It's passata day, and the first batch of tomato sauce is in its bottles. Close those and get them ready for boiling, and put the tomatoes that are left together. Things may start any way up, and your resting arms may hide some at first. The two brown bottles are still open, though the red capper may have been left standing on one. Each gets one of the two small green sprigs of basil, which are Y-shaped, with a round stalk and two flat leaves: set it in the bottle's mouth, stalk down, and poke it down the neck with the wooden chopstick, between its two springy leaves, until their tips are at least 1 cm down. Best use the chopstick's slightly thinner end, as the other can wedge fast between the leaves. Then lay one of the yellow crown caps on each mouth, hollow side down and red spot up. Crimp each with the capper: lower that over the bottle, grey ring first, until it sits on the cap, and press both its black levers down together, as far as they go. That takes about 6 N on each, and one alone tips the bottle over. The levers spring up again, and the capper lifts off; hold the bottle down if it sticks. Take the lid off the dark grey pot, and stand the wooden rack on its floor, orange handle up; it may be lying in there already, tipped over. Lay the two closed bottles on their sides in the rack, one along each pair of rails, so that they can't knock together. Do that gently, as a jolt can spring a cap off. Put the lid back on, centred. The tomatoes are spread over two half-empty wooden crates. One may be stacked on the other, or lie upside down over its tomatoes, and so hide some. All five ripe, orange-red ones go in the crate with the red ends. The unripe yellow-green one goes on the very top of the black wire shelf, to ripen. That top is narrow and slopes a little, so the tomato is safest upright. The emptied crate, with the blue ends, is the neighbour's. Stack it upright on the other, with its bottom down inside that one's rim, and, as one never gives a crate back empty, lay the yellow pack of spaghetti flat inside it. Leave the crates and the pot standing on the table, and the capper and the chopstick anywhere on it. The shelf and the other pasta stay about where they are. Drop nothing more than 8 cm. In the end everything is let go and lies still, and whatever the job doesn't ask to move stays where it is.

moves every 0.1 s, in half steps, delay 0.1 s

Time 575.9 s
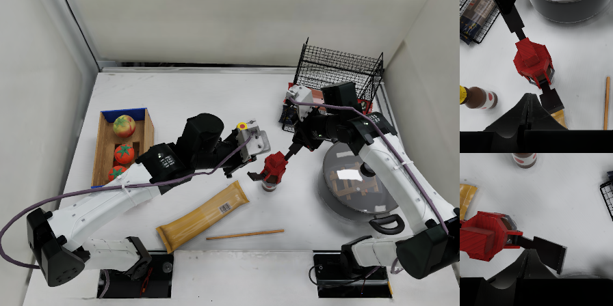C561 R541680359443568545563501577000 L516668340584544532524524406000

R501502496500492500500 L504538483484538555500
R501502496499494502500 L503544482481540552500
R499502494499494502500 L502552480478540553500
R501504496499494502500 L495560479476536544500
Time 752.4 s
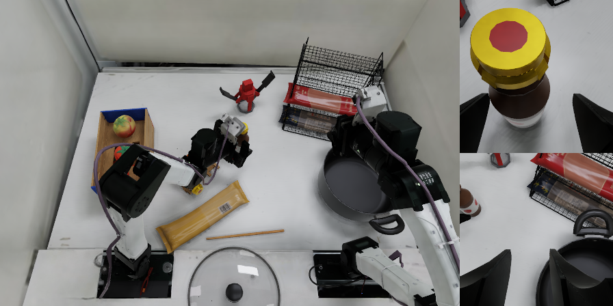C561 R563659354473538589596501528036 L510719381568528568570501429080

L500482517511494495500
L500482517511494495500
L500482517511494495500
L501484516511496495500
L500490510508496496500
L501494506
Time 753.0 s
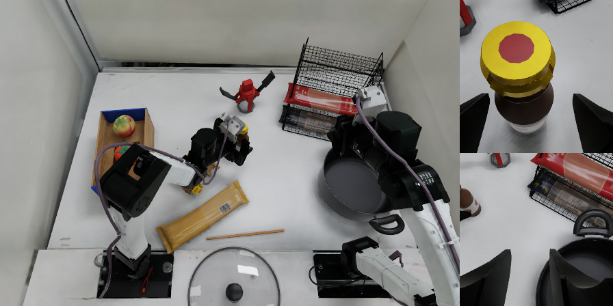C561 R563659354473538589596501528036 L510718383567524570572502430080

L500496503
hold
hold
hold
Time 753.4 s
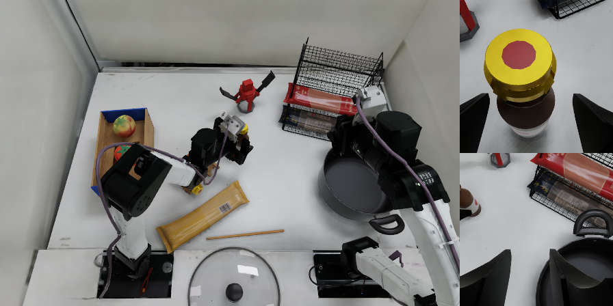C561 R563659354473538589596501528036 L510717383567523571572502431080

hold
hold
L498504499
L498504499499500502460
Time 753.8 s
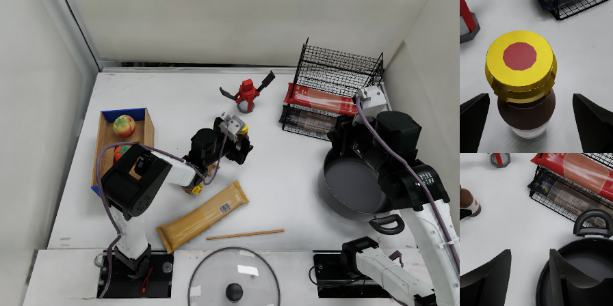C561 R563659354473538589596501528036 L510717384567522571572503431080

L498504499499500502460
L498502499499500502460
L500504497499502502460
L500504497499502502460
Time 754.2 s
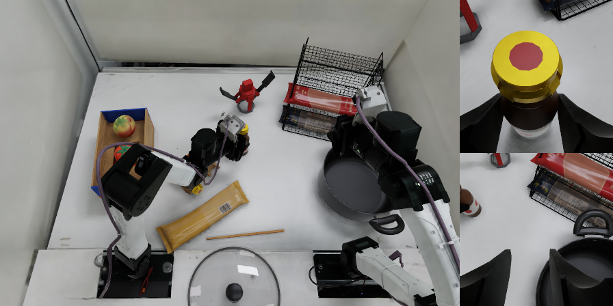C561 R563659354473538589596501528036 L510717384566522572573503432050

L500504497499502502460
L500502497
L500500497
L500492497
L500486497
L500466497
L498448496
L498422496
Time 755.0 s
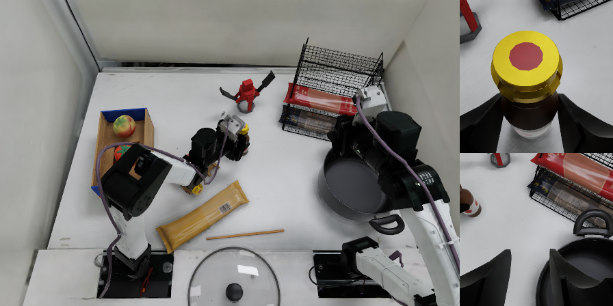C561 R563659354473538589596501528036 L510717384566523571573503432050

L500398497
L503390502508502496490
L505390506510502492490
L505416503510502492490
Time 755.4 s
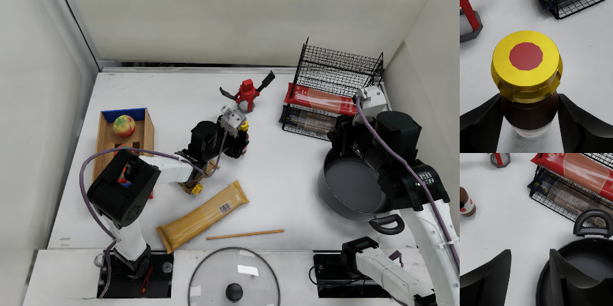C561 R563659354473538589596501528036 L509711383566528570573502431050

L503438502509502494490
L503448502509502494490
L505444503512502494490
L505438506514502490490
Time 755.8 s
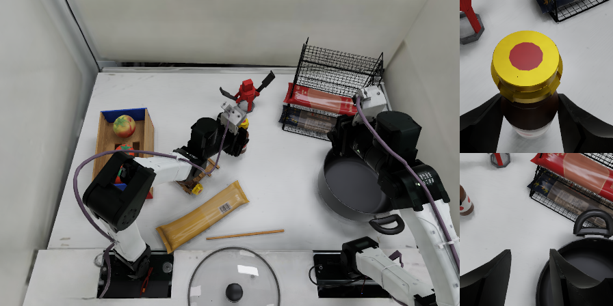C561 R563659354473538589596501528036 L509709383565530570573501431050

L507436507514502490490
L507434507515502489490
L507434507515502489490
L507434507515502489490
L507434507515502489490
L507434507515502489490
L507438507514502490490
L507446507513502492490
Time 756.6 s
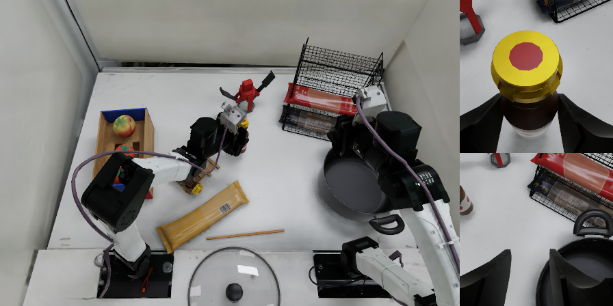C561 R563659354473538589596501528036 L509707382565529570573502431050

L505464506509502494490
L505484503505502496490
L504492501
L504492501
